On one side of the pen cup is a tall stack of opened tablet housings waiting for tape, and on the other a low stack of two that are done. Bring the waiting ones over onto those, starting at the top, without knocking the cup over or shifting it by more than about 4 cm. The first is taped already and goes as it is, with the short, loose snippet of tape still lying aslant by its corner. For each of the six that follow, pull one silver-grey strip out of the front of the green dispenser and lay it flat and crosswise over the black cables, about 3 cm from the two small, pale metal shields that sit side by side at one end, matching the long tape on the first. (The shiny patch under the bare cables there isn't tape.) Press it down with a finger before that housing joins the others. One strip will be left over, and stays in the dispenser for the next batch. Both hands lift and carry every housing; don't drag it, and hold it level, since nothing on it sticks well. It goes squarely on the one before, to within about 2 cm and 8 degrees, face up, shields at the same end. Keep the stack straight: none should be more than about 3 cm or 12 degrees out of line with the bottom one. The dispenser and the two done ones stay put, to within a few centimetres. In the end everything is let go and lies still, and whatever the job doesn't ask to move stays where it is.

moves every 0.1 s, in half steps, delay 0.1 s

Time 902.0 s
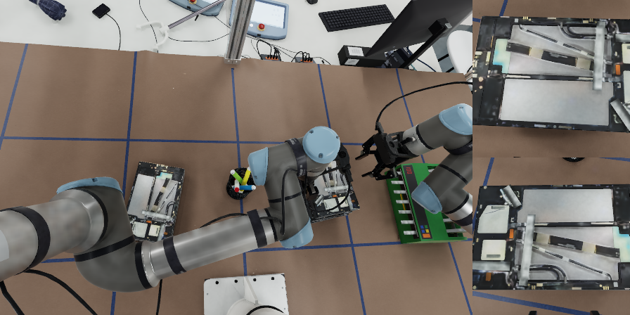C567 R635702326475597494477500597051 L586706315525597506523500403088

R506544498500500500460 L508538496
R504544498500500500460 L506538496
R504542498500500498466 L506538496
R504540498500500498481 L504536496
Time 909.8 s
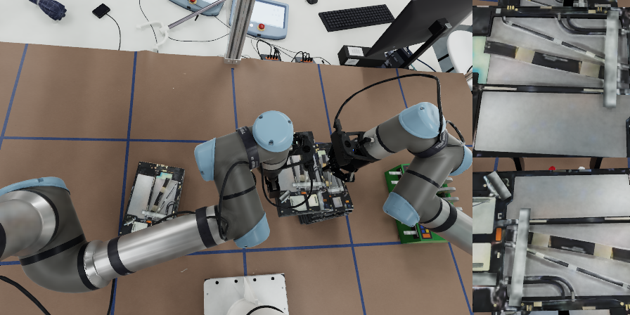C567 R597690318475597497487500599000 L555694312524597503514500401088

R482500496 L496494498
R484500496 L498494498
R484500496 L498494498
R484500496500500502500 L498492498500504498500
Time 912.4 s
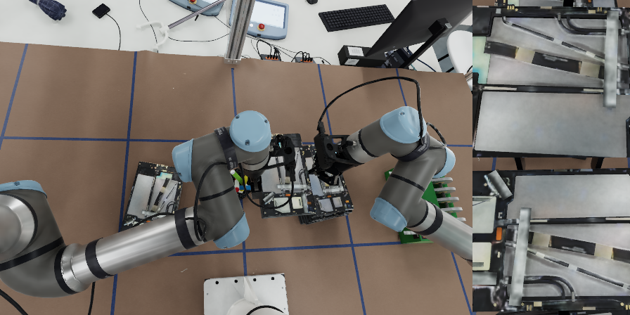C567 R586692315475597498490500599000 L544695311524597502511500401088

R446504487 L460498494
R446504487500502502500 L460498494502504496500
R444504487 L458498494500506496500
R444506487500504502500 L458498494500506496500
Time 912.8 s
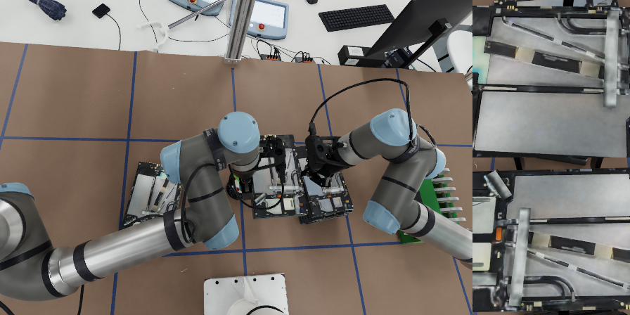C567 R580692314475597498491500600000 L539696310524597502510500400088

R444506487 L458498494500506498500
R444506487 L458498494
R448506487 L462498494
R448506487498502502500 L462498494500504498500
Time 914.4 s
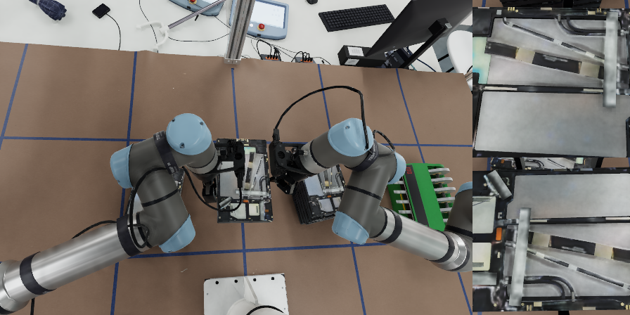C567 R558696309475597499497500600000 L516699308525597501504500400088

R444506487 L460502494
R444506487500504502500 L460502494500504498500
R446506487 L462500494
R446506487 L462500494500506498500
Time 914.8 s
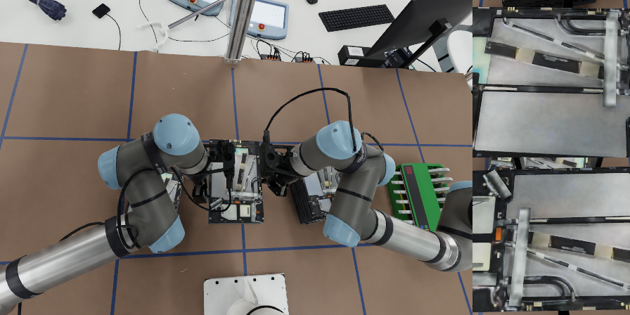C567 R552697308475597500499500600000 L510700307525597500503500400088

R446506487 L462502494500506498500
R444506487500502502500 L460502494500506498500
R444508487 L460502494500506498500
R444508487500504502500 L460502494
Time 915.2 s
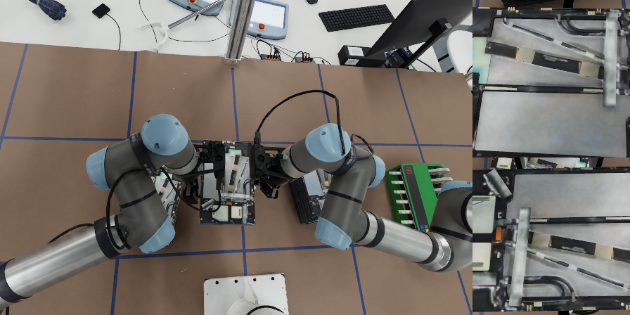C567 R547698307475597500500500600000 L505701307525597500501500400088

R444508487 L460502492
R444508487 L460504492500504496500
R446506487 L462502494
R446506487500502502500 L462504494502506496500
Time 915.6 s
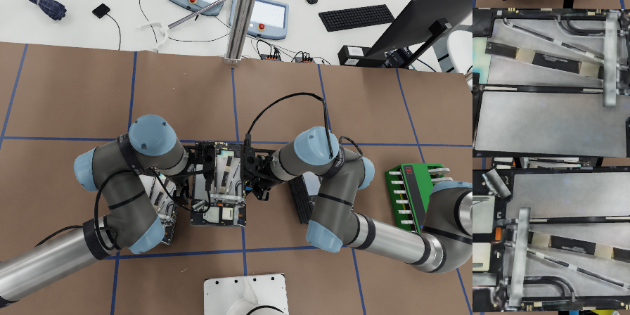C567 R541699306475597500501500600000 L499702306525597499500499400088

R446506487 L462504494502506498500
R444508487500504502500 L462504494502506498500
R444508487 L460504494
R444508487 L460504494
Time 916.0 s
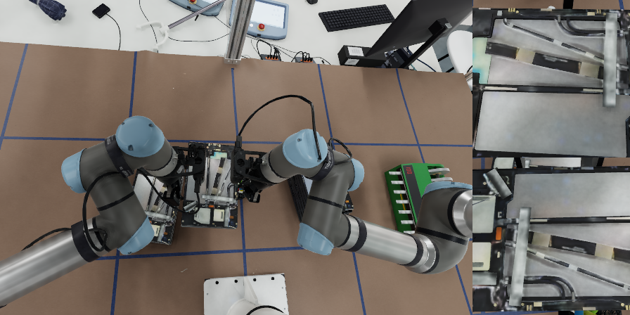C567 R535701305476597500503500600000 L494704306525597499498500400088

R444508487500504504500 L460504492500504498500
R444508487 L460506492
R446508487 L462506494500506498500
R446508489 L462506494
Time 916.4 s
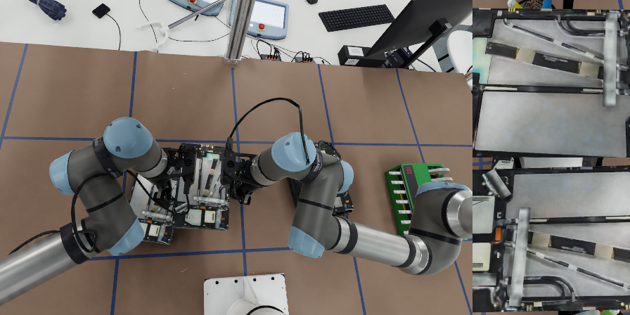C567 R530702304475597501504500600000 L488705305525597499497500400088

R446510489500502502500 L462506494500506498500
R446510489 L462508494
R444510489500504502500 L462508494
R444510489 L462510494500504498500
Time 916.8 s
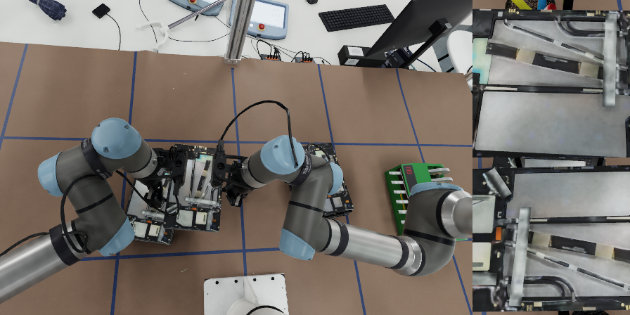C567 R524704302475597501505500600000 L483706305525597499495500400088

R444510489 L462510492
R444510487502504502500 L462512492500506498500
R446510487 L464510492500506498500
R446510487 L464512494500506498500
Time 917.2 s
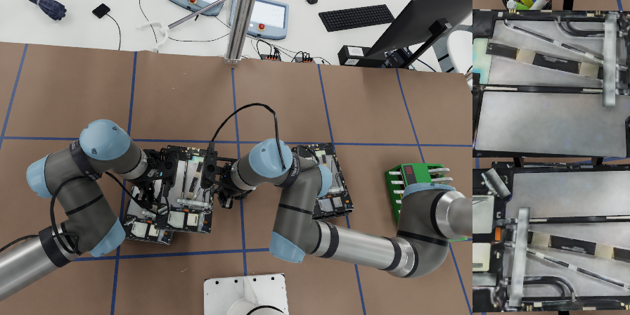C567 R518706301475597502507500600000 L477708304525597498494500400088

R446512489 L464512494
R446512489500502502500 L464514494
R446514489 L464514494500504498500
R446514489500504502500 L464516492
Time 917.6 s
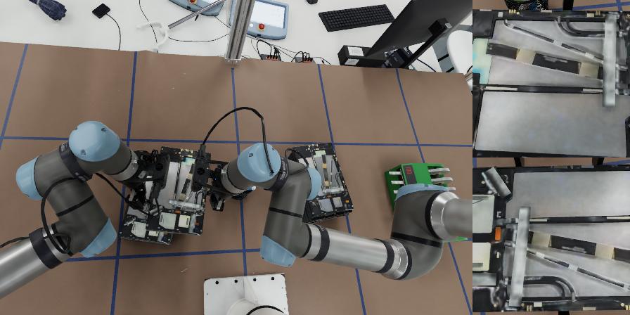C567 R514708300476597502508500600000 L472710304525597498492500400088

R446514489 L464516492500506498500
R446514489 L464516492500506498500
R446514489 L466514494500506498500
R448516489500502504500 L468516494500506498500
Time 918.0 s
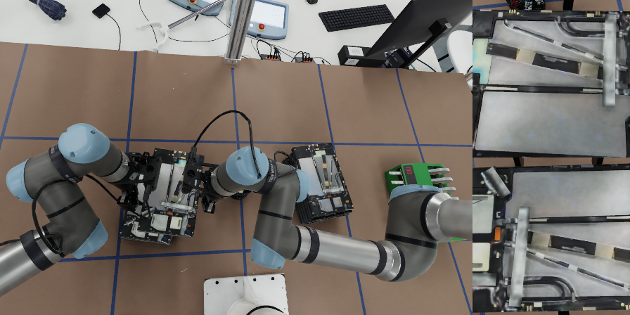C567 R508710299476597502510500600000 L467713303524597498491500400088

R450518489 L468520494
R450520489500504504500 L470522494
R450520489 L470524492
R450522491 L468524492500504496500
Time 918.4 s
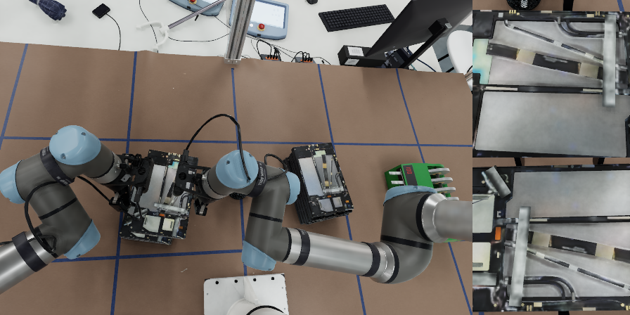C567 R503713298476597502511500599000 L462715303524597498490500401088

R450522491 L468524492
R450520491 L470522494
R456524492 L476526494500504498500
R460528494502502502500 L480532494
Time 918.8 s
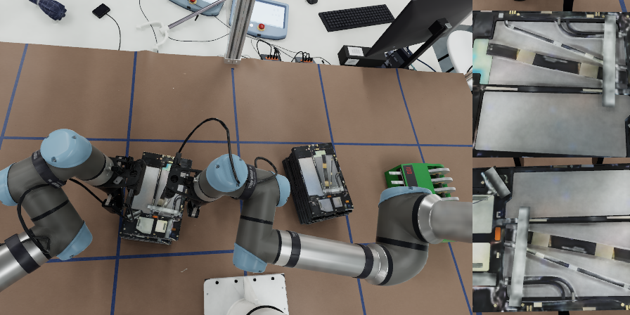C567 R499717297476597503512500599000 L457719302525597497489500401088

R464532494 L484536494
R468536494 L486540494
R468536494 L488542494
R470538494 L488542494
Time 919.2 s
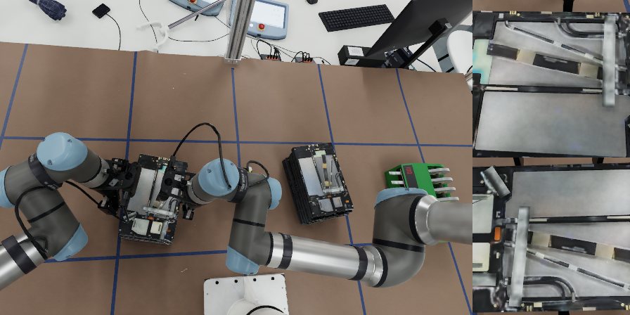C567 R495721297476597503513500599000 L454723302525597497488500401088

R472534496 L490538494
R476530496 L494534494
R482526498 L498530496
R486522498 L502526496
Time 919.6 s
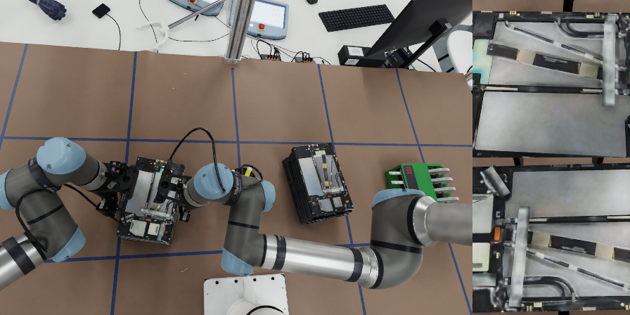C567 R493726296476597504513500599000 L452728301525597497488500401088

R490518498 L502522496
R494514498 L502518498
R498510498 L500514498
R504508498 L496512498
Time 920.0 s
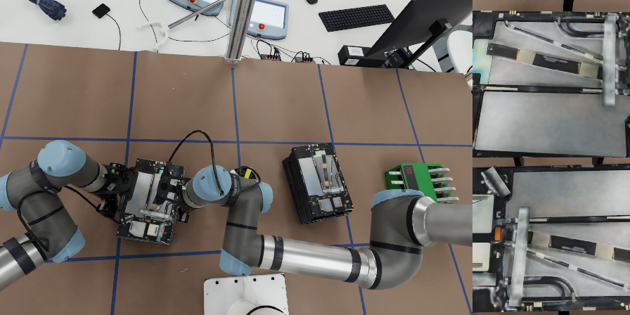C567 R493729296475597504513500599000 L451731301525597497488500401088

R508508498 L494510500
R514508496 L490506500
R520506496 L484504500
R520498496 L482494500
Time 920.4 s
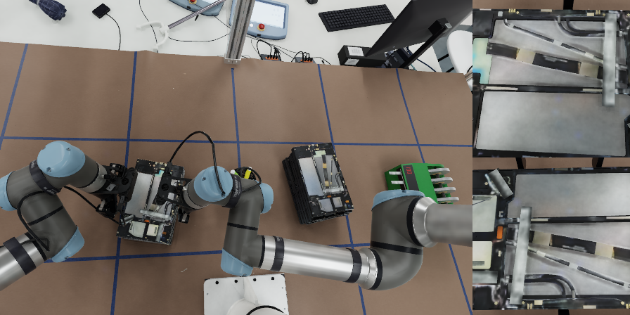C567 R493729296475597504513500599000 L451732301525597497488501401088

R520488498 L480484502
R518462498 L482458502
R518440498 L484434502
R530416502496516500524 L502410502
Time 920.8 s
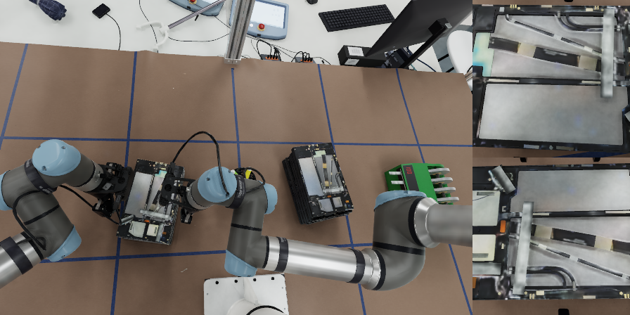C567 R495726295474597503513500599000 L449730302525597497487500401088

R542400506492532502524 L518396504
R558386511488546502524 L542382506
R572376513484556502524 L560372509
R582370515484560502509 L574364511
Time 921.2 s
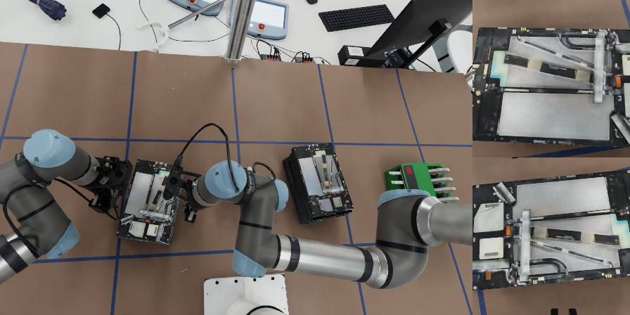C567 R499716295474597503523503597019 L451719302525597497488500401088

R590366515484562502500 L582360511
R594364517484564502500 L588358511
R596364517484564502500 L590358511
R598364517482564502500 L592358511
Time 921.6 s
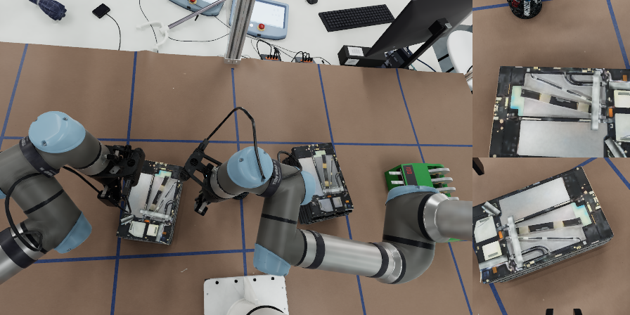C567 R508699297474597503547510588024 L460703304525597497488500401088

R598366517482564502500 L592360511
R598366517482564502500 L592360511
R598366517484564502500 L592360511
R600366517484564502500 L592360511
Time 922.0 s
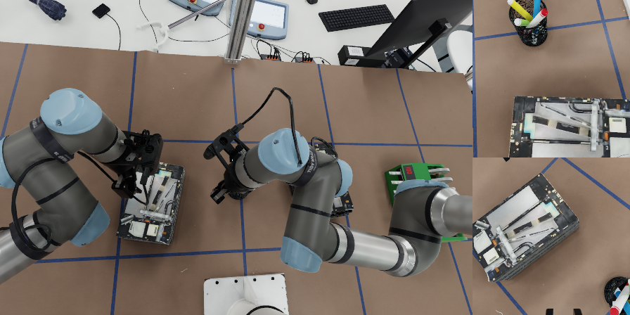C567 R520683298474597503568516571024 L472686306525597497488500401088

R600366517484564502500 L594360511
R578400513488550502500 L570394507
R554432509492534500500 L548426503
R532462506494520500500 L526458500
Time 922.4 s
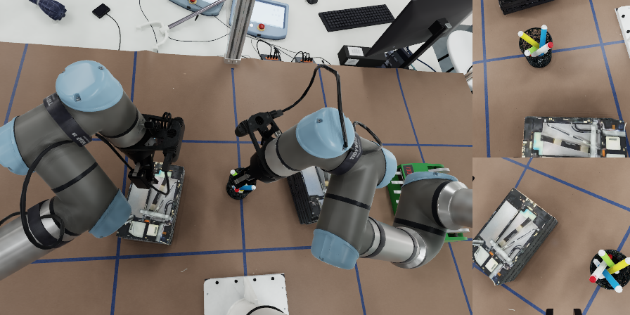C567 R531667300474597503583521551024 L482670307525597497488500401088

R516482504498510500500 L512478498
R508492504 L506488498
R504496504 L502494498
R502498504
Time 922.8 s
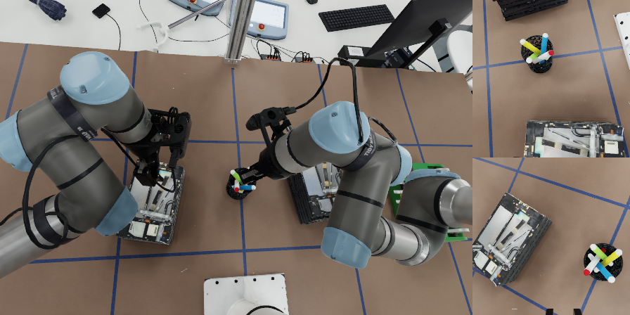C567 R533664300474597503586521546024 L485667307525597497488500401088

hold
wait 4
R504508502498502498500
R516520514496510498500
R538540530494522496500
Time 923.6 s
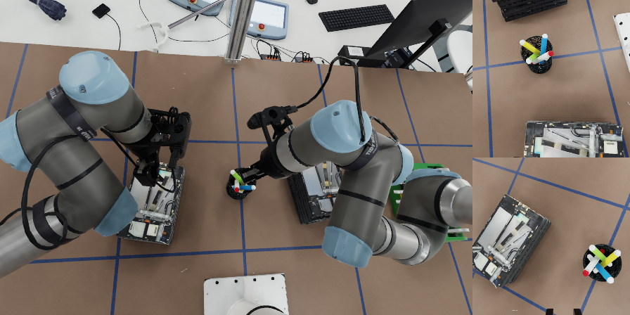C567 R534664301474597504587521545024 L485666307525597497487500401088

R565564551492536494500
R597588571488552492500
R631610589486566490500
R665628604484580488500
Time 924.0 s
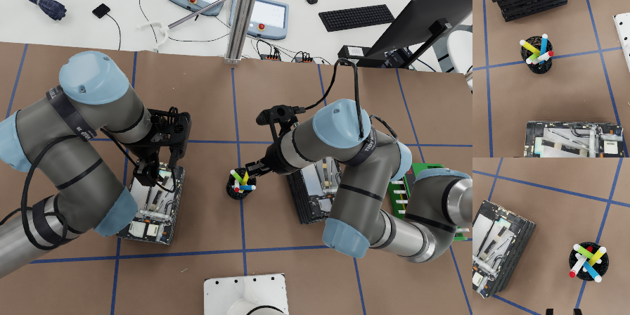C567 R541671306477597504592521533024 L485666307526597497487500401088

R701640614484592488500
R663608588486574490500
R687612590486582490500
R715614588486590490500
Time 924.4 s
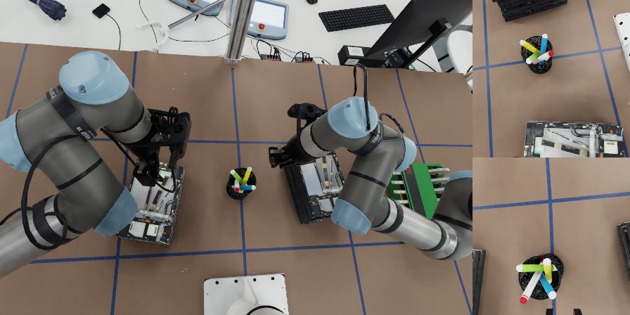C567 R561686319483598504599517499024 L485666307525597497487500401088

R675590570490572492500
R709596570488584492500
R739596567488592492500
R695576552490576494500
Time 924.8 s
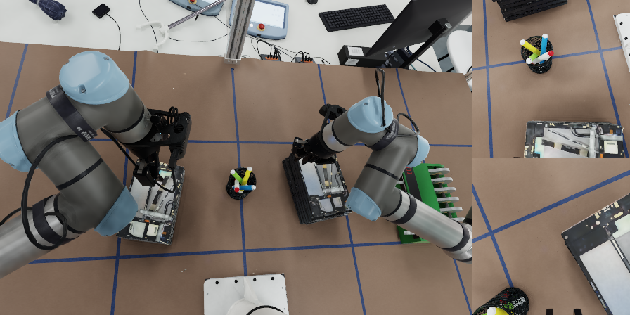C567 R585698328488599504593512465024 L485666307525597497487500401088

R725578548490586492500
R748576539490594492500
R700558526492576494500
R724558518492584494500
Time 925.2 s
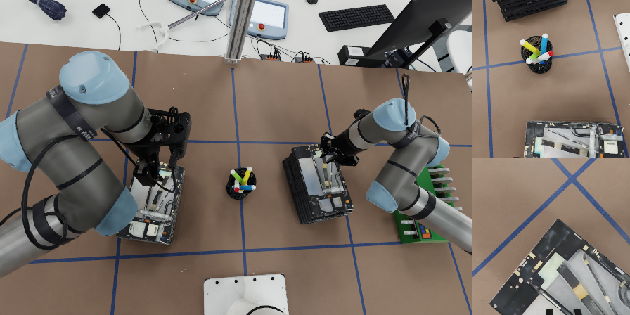C567 R612708335493600503575507434024 L485666307525597497488500401088

R736554507492588494500
R754552497492594494500
R700538494494574496500
R694534484496572496500
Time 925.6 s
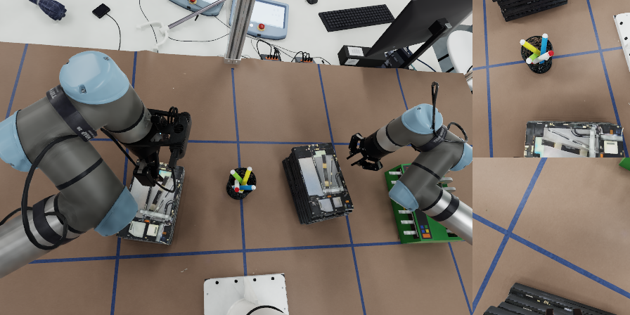C567 R640715337497600502547503412024 L485666307525597497488500401088

R680528478496568496500
R670524472496564496500
R650518472496556496500
R614514475496544498500
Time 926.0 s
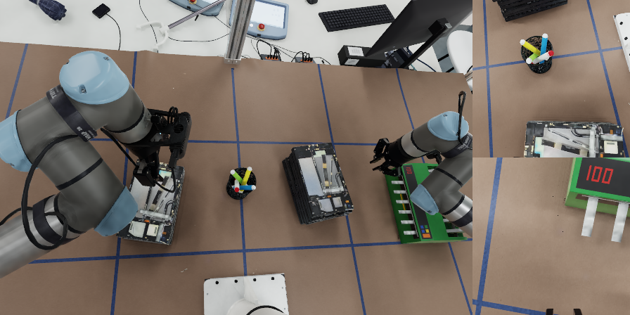C567 R662718334499600501520501402024 L485666307525597497488500401088

R574508483498528498500
R542504490498518500500
R522502494500510500500
R510502498
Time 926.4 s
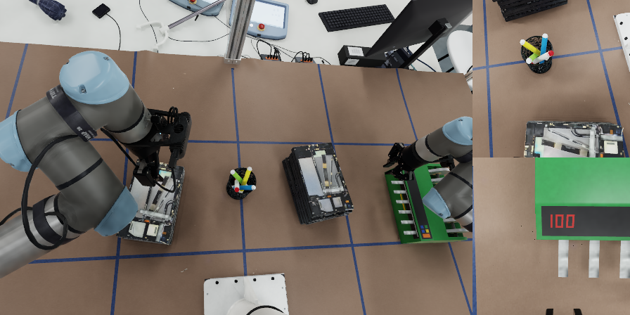C567 R673720332500600500506500400024 L485666307525597497488500401088

R504502498
hold
hold
hold
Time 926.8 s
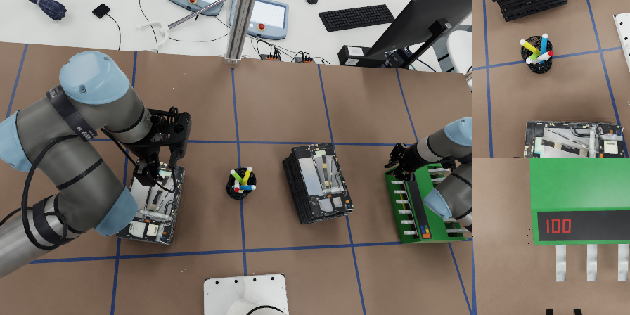C567 R674720332500600500504500400024 L485666307525597497488500401088

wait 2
R508508500
R518514500
R524520500
R532524500500502500500
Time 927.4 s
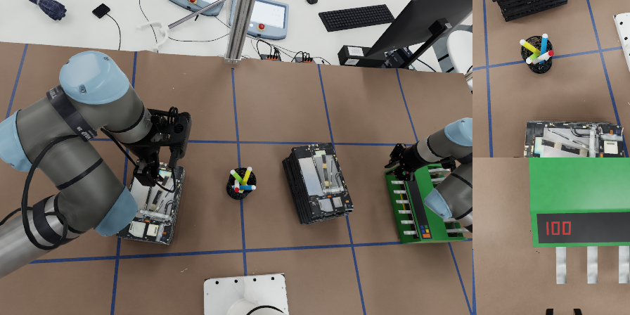C567 R675720332500600500504500400024 L485666307525597497488500401088

R536526500
R538524502
R540524502
R542522502
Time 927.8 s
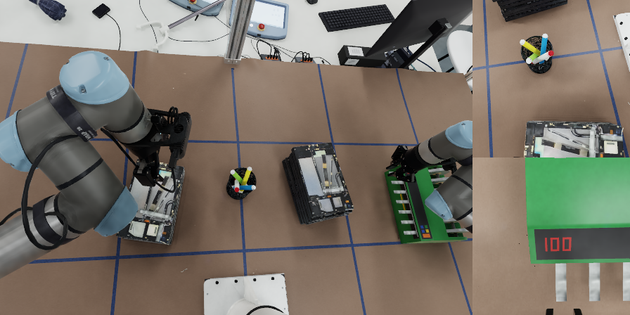C567 R679724332500600500503500400024 L485666307525597497488500401088

R540520502
R534516502
R526510500
R518506500500502500475
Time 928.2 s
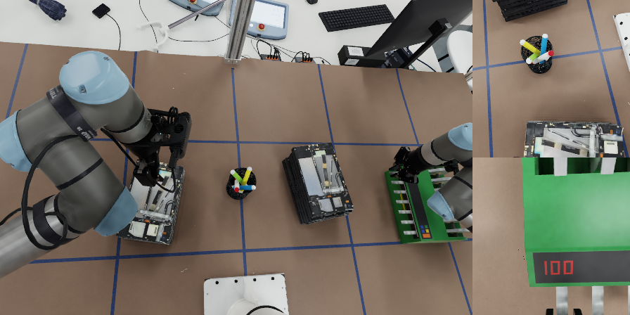C567 R684726332500600500503500400024 L485666307525597497487500401088

R512502500500502500475
R508500500500500500475
R504500500
R490498502500500500490
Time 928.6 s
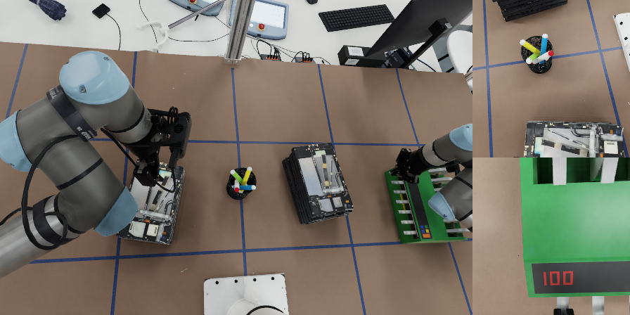C567 R685727332500600500502500400009 L485666307525597497487500401088

R478500500500500500491
R466500500500500500491
R456500500
R448498499
R446498499
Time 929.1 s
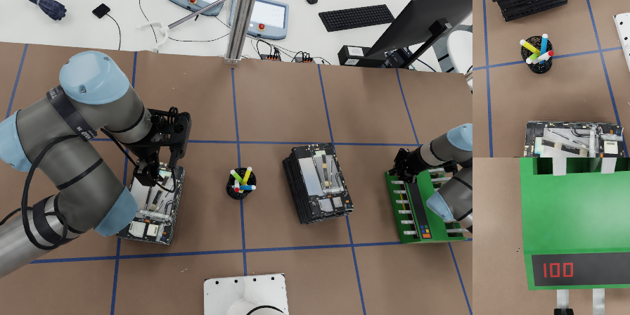C567 R683727332500600500502500400008 L485666307525597497487500401088

R446498499
R444498499
R444498499
R444498499
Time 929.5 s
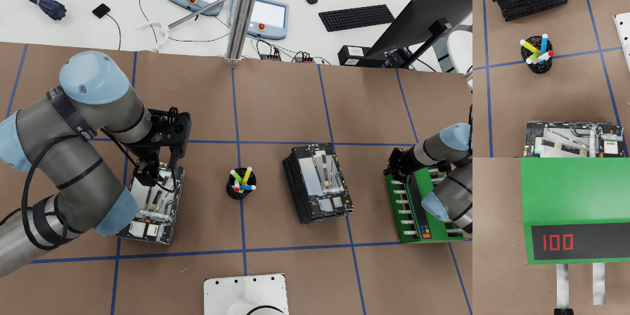C567 R677727332500600500502500400008 L485666307525597497487500401088

R448498499
R446488495
R444476491
R442468489500484500491
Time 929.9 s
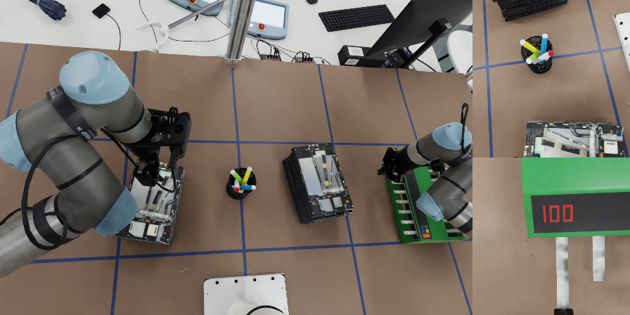C567 R670726332500600500502500400009 L485666307525597497487500401088

R440460487500466500491
R438458487500450500491
R438456487500440500491
R438456485500436500491
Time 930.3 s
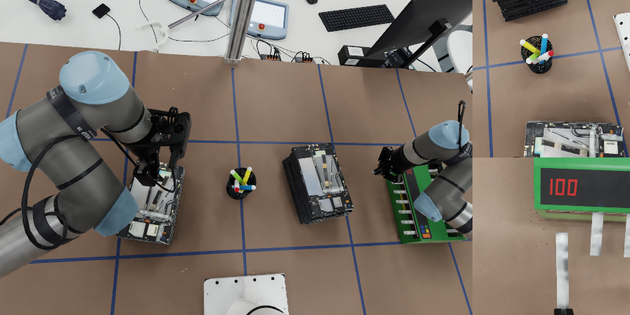C567 R664722330500600500516500401009 L485666307525597497487500401088

R438456485500432500491
R438454485500432500491
R438454485500430500491
R450464489500448500491
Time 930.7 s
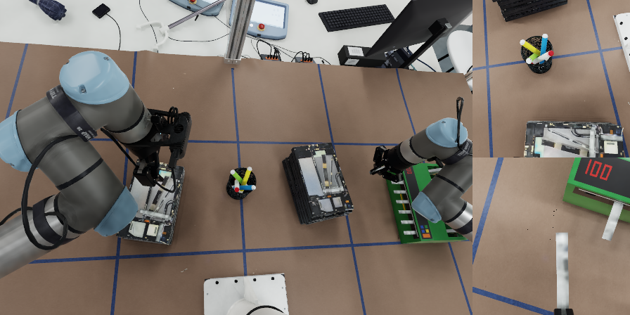C567 R657717329500600500543500410009 L485666307525597497487500401088

R464476492500464500491
R478486496500480500491
R486492498500490500491
R492494498
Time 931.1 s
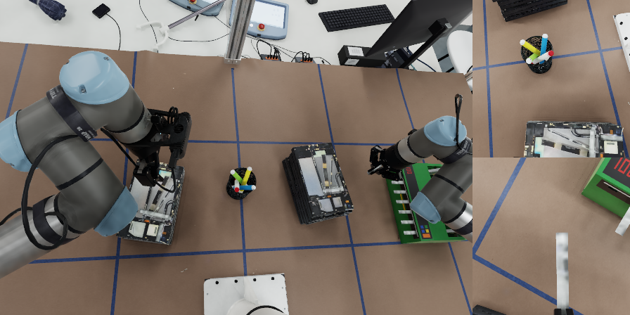C567 R654714328500600500555500416009 L485666307525597497487500401088

R492496498
R494498498
R496498498
hold
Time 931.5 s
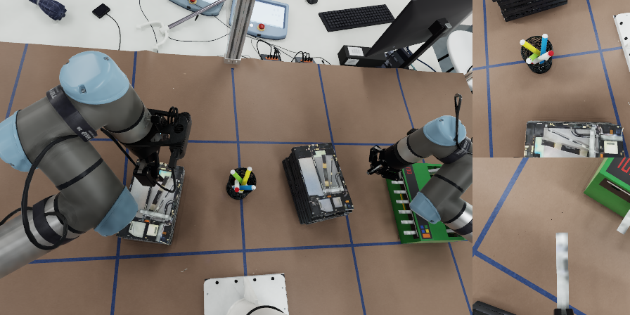C567 R653714328500600500556500417009 L485666307525597497487500401088

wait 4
R502502500500498500491
R500502500500494500491
R498502500500488500491
R494502498500480500491
R492502496500472500491
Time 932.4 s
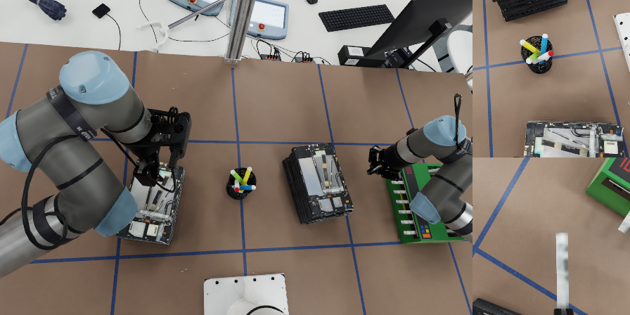C567 R652714328500600500558500419009 L485666307525597497487500401088

R488502494500462500491
R484502494500454500491
R478500492500446500491
R476500492500440500491
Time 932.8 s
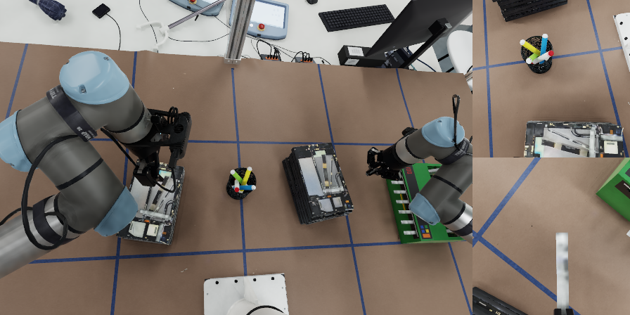C567 R651714327500600500569500428009 L485666307525597497487500401088

R474500490498432500491
R472500488498426500491
R470500488498420500491
R468500486500416500491
